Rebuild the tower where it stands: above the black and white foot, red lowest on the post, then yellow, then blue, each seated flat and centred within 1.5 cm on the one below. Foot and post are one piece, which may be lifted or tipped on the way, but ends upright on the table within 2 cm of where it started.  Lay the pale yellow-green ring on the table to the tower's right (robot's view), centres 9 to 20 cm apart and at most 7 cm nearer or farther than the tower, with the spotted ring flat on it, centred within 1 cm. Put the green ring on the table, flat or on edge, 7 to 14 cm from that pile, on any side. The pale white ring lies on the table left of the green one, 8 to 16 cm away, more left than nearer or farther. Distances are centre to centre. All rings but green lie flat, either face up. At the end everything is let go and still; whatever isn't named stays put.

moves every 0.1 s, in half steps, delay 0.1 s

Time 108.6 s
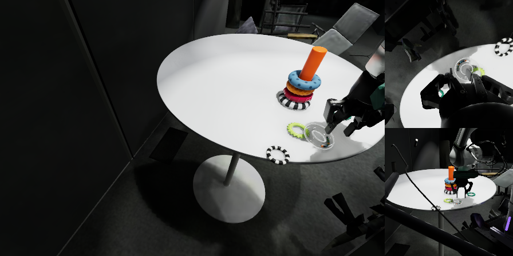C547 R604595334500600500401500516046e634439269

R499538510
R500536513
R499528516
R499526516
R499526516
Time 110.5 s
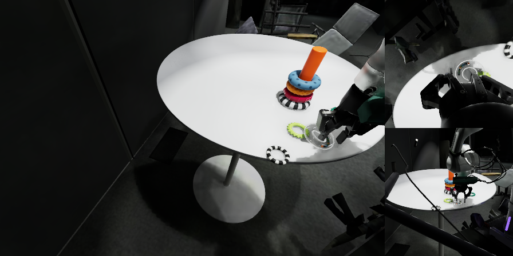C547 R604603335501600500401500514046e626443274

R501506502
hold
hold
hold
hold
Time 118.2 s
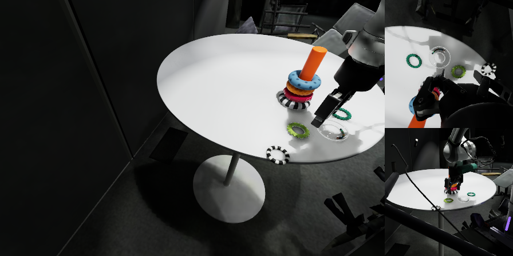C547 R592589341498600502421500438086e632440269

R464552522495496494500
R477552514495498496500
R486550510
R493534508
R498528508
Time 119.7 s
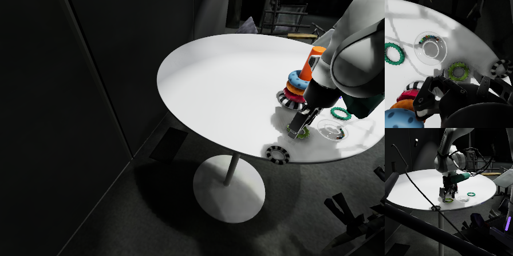C547 R586605345500600500423500436086e617450279

hold
hold
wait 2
R500500500500500500460
R500500500500500500460
R500500500500500500460
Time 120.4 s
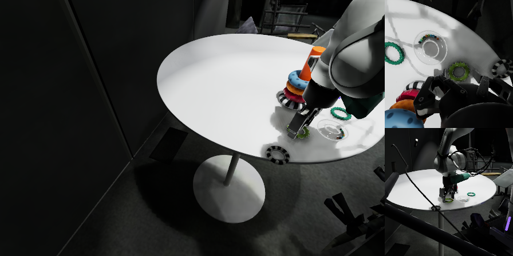C547 R586605345500600500423500436078e617450279

R500500500500500500467
R500500500500500500477
R500500500501500498480
R500500500500500500480
R500500500500500500480
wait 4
R501482498
R502462499
R514432502
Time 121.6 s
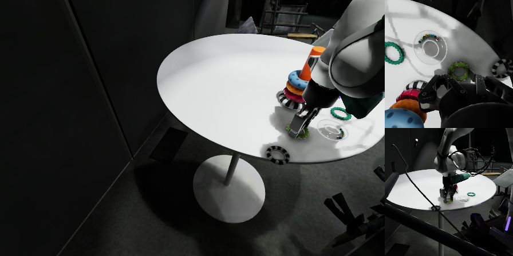C547 R585605345500600500423500436061e618450279

R526404504
R552412514
R572430518
R590456521
R575476506495500496490
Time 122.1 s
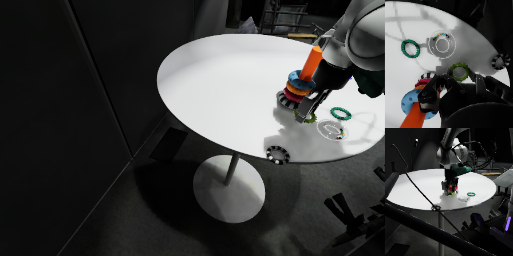C547 R590595352498600502422500437061e623446277

R576486511495500494490
R574488516495498496490
R582488527
R567488520
R567488529
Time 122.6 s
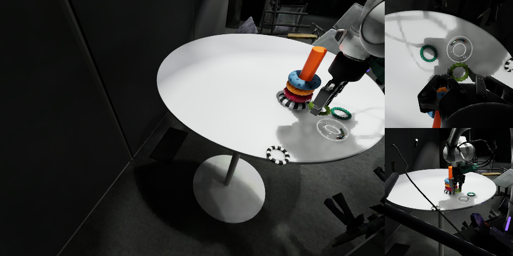C547 R604594358499600502422500437061e628445279

R564488536
R570490546
R555494538
R556496542
R556498549
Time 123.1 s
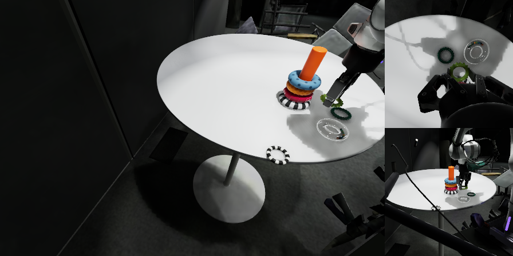C547 R616592366499600502422501437061e631446282

R562500557496502499490
R549500544
R550504549
R548506554494500498490
R547506558494500498490
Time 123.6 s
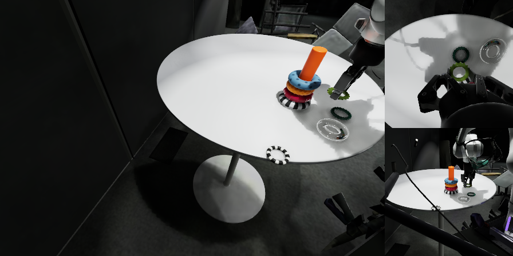C547 R626592376499600503422501438061e632448288

R537522557
R525536549
R511544539
R503538526
R496534520
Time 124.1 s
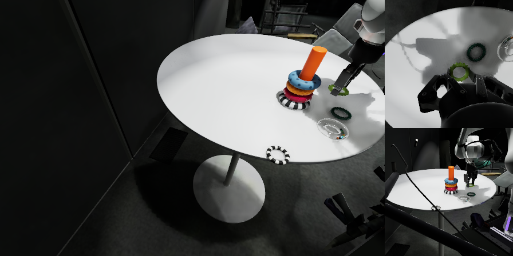C547 R633597385500600502422501438061e632454295

R495528515
R494522513
R496520513
R497514511
R498514508
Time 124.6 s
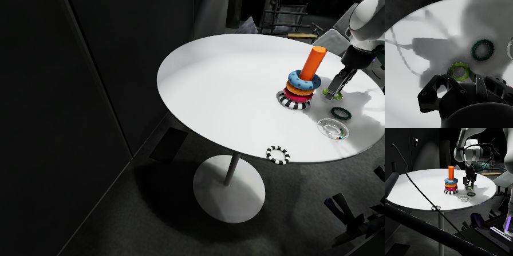C547 R632602387500600501422501438061e630458299

R498514506
R499516504
R499512504
R498506506
R498502506
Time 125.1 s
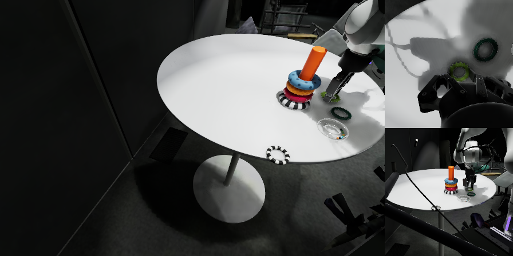C547 R632605388500600500422500438061e630460301

R498500506
hold
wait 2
R499500502500500500517
R499498502500500500517
R499498502500500500517
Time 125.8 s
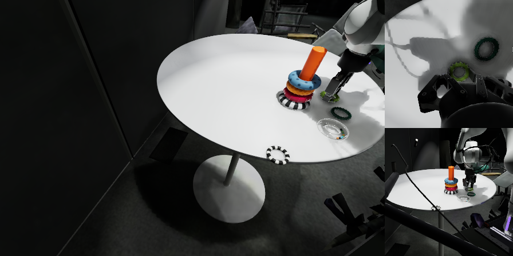C547 R632605388500600500422500438064e630461302

R499498502500500500510
R501478498
R501458496
R501422490
R501388482500498500500
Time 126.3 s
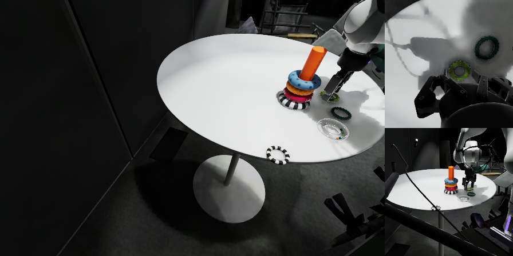C547 R632604389500600501422500438078e630459301

R495352463500494500500
R488330442502492499500
R488368436
R476374413500494500500
R470380401501494498500
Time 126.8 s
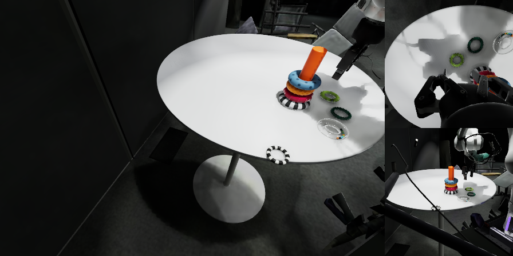C547 R629582390498600505425502433078e635449290

R452382383502492499508
R462410398501496498508
R451414387500496500506
R455434388
R451446387
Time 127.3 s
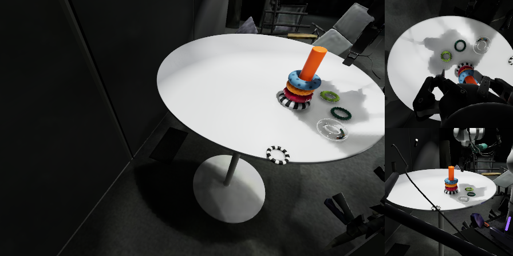C547 R620565379497600508430504429086e642439274

R446454388
R460466406
R462474407
R460478406
R453482402
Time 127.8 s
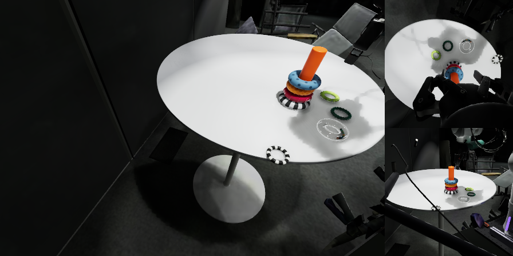C547 R609558366497600508430503428086e648435263

R462484413
R460488412
R460492411
R454494404
R465496416
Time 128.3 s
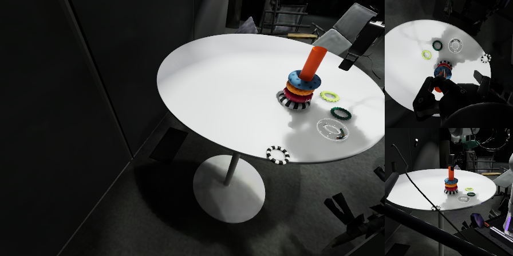C547 R598556355496600507430503429086e650434258

R463500416
R462504417
R456510411
R466508425
R466518427
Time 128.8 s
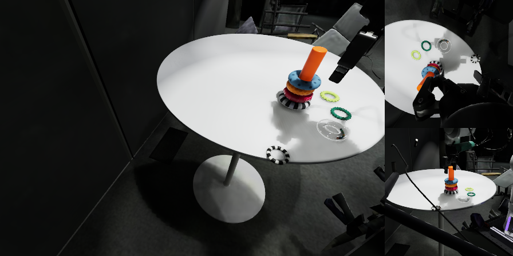C547 R587557343496600506430502428086e650434254

R465528431
R459538429
R468534440
R468550446501506496500
R470564455499510496500
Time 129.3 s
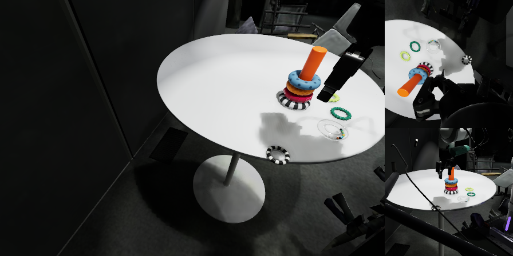C547 R578561332497600506430502428086e648434254

R467580457497512495500
R474570463495512496500
R478580470495512496500
R480584477494514498500
R481594482494514498500
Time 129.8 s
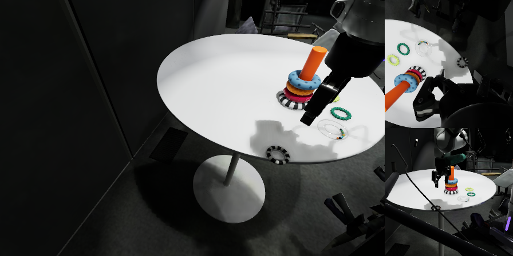C547 R572573327498600504428501431086e640435259

R482578482495512496500
R476580484495512496500
R465580485497510497500
R460576486497510497500
R461576484499508498500
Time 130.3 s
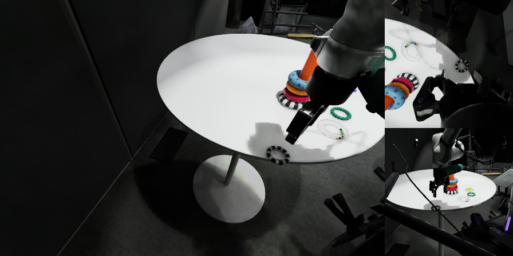C547 R569587325499600501425500434086e630440266

R465568485499508498500
R471558487499506498500
R480548490501506498500
R488540492501506498500
R494534494501506498500
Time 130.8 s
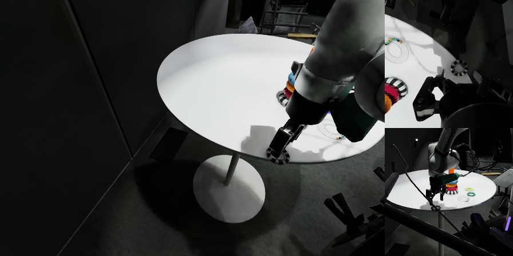C547 R564599323499600500424499435086e621445272

R496528493501506498500
R496520493
R496518493
R497518491
R499520491
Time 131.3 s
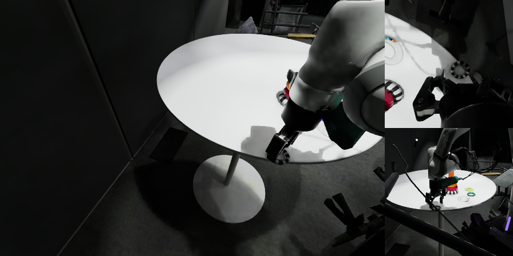C547 R564603323500600500424500435086e618448275

R499516491
R499512491
R498506493
R498502493
R498500493
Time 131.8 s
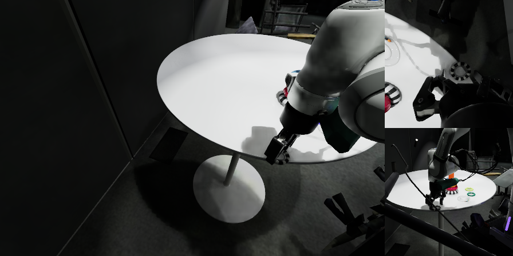C547 R563605323500600500424500435086e616449276

R499500491
R499502491
R500502492
R500502492
R500500492
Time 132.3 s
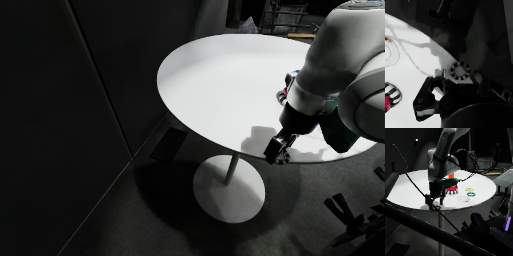C547 R563605323500600500424500435086e616449276

R500500492
R500500492
R500500492
R500500492
R502500494
R503500497
R506500500
R508500500
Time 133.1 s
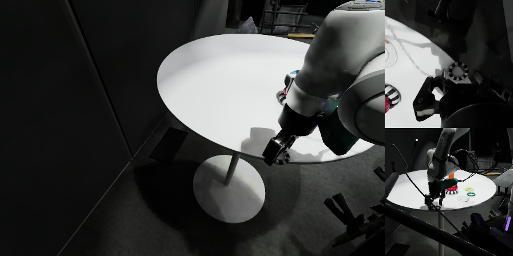C547 R562605322500600500423500436086e616449275

R508500502
R508500500501500498460
R506500500501500498460
R506500500501500498460
R506500500501500498467
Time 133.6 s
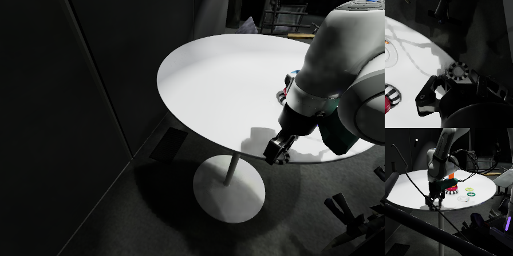C547 R562605322500600500423500437068e616449275

R506500500501500498476
R506500500501498498480
R506500500500498500480
R506500500500498500480
R506500500
R506500500
R506500500
R506500500
R509480499
R509460499
R524430509
R538402518
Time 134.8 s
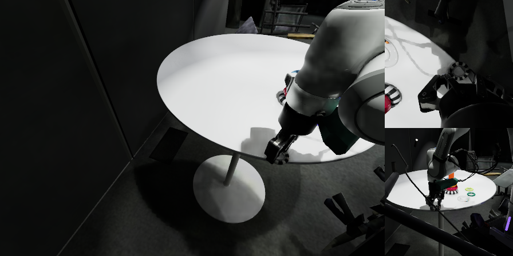C547 R562604323499600501422500437060e617448275

R563410534
R580428547
R591452553
R576472540
R574482539497496497490
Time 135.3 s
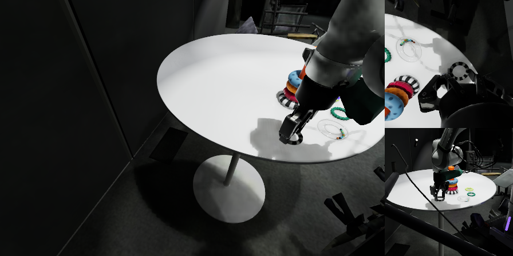C547 R571594332499600501422500438060e625443272

R569484542497496497490
R575484550
R563482540
R564482545
R563480546
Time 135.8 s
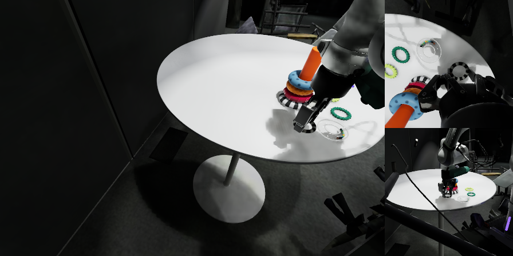C547 R584593341500600502422501438060e629443275

R567480554
R555480546
R556480550
R555482552
R561482560
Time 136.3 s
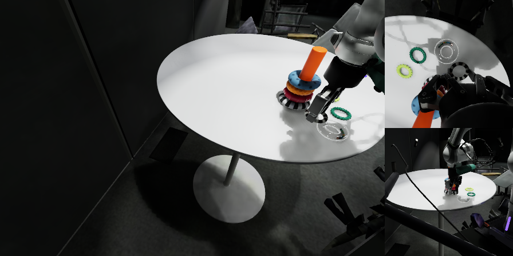C547 R596592350500600502422501438060e632443277

R551486551
R554488556
R555492559
R562494565
R550496555496500499490
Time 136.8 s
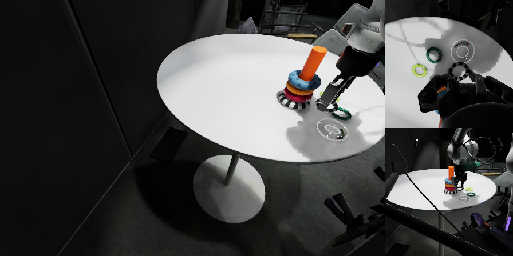C547 R607590359500600502422501437060e635443279

R553498558
R555498561
R561496569494498500490
R551496559494498500490
R554498562496498501490
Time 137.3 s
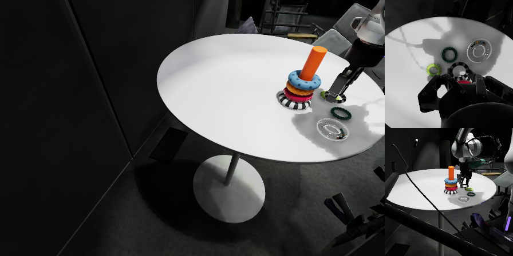C547 R618590369501600502421502438060e637445284

R554502564
R558504570496496501490
R552520570496496501490
R538532566496496501490
R524540558494498500490
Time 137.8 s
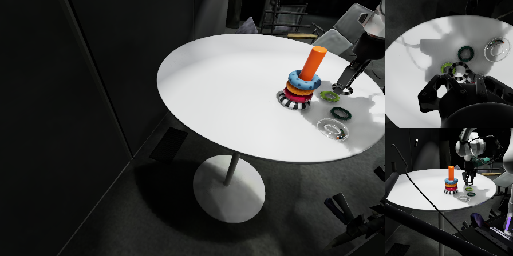C547 R629590380501600503421502438060e639448290

R510534543493498502490
R500532535495496503490
R493528529495496503490
R491526524
R491522522
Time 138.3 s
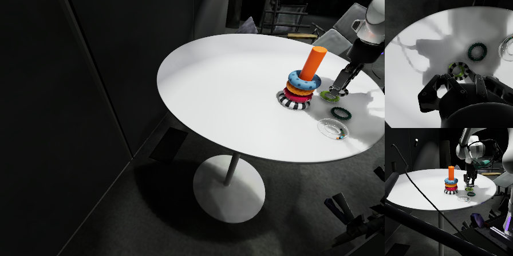C547 R633597385502600501421502438060e638453297

R492520520
R492518519
R493518517
R493518515
R494516513
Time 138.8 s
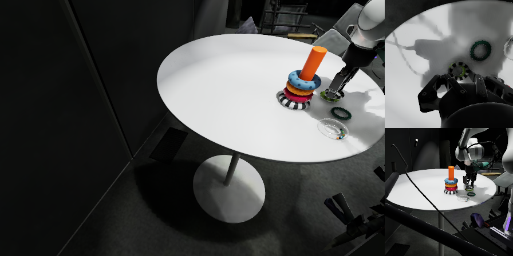C547 R632600387502600500421502438060e637456299

R494510513
R493506515
R493502515
R493500515
R493500515
R493500515
R493500515
R493500515
R494500513
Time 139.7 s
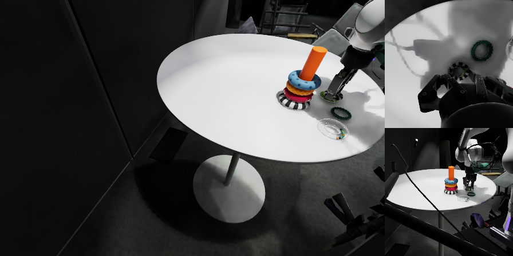C547 R632602387502600500422501438060e636457300

R497502511
R498502508
R499502504
R497502503
hold
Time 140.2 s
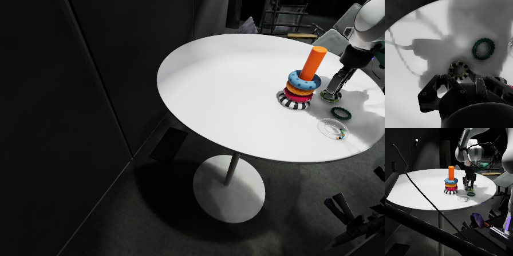C547 R632602388501600500422501438060e637458301

hold
R498500501499500502518
R498500501499500502518
R499500502500500500518
R499500502500500500510
hold
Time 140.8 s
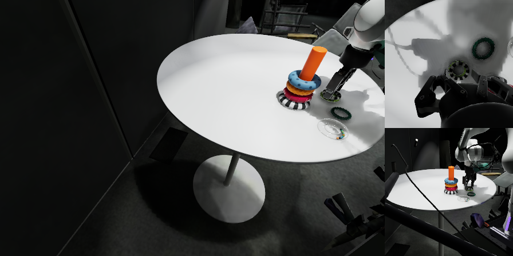C547 R632602388500600500422500438077e637458301

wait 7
R501480498
R502460494
R502426486
R504396474
R509368449498500499506
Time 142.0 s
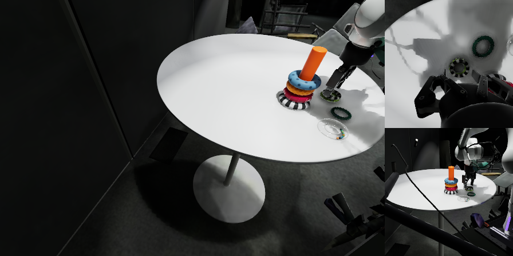C547 R631599390499600501422500438078e638456299

R517354424497500497506
R520366406497500497508
R519380397
R516410407
R514434419497504495500
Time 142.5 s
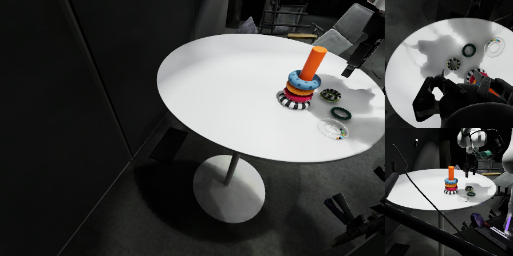C547 R632577384498600501423499436087e642445286

R513462437497504495500
R511480451497504495500
R510490461497504495500
R510494467498504493500
R509494471498504493500
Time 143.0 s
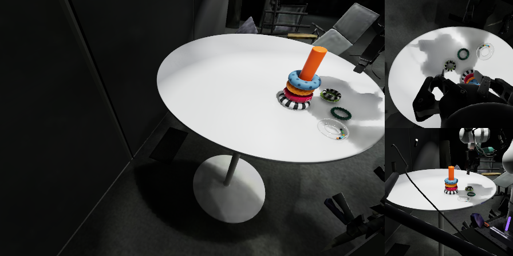C547 R632572378497600501423499436087e645441279

R508492473498504493500
R509492476499502496500
R509490476499502496500
R509490476499502496500
R509490476499502496500
R509490476499502496500
R509490476499502496500
R507492477
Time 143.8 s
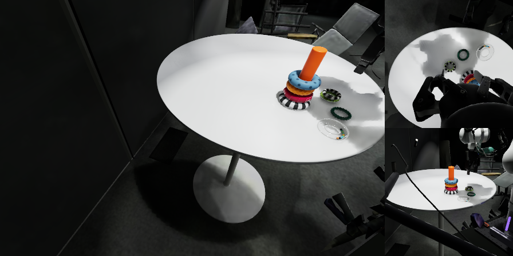C547 R633572377498600501423499436087e645441278

R504492480
R502494488
R502498494
hold
hold
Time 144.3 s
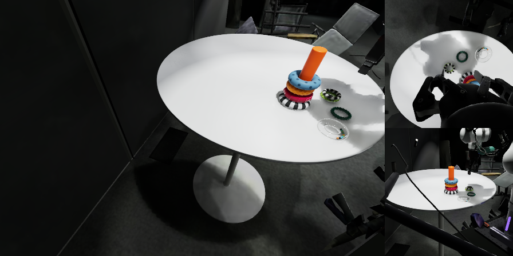C547 R633571375499600501422500437087e646439276

hold
hold
hold
hold
hold
hold
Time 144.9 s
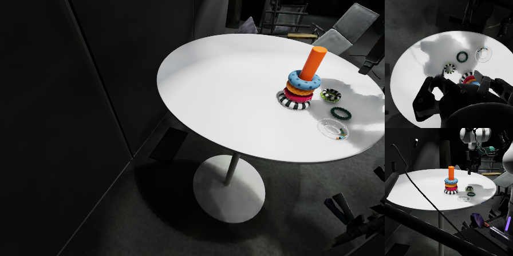C547 R634571375500600500422500437087e646439276

hold
hold
hold
hold
hold
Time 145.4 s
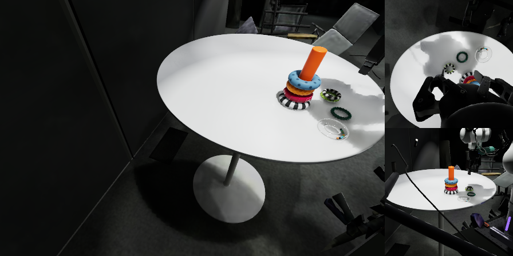C547 R634571375500600500422500437087e646439276

hold
hold
hold
hold
hold
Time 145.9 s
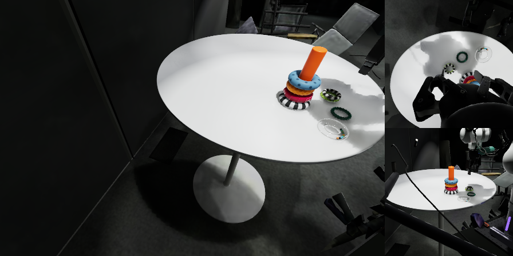C547 R634571375500600500422500437087e646439276

done
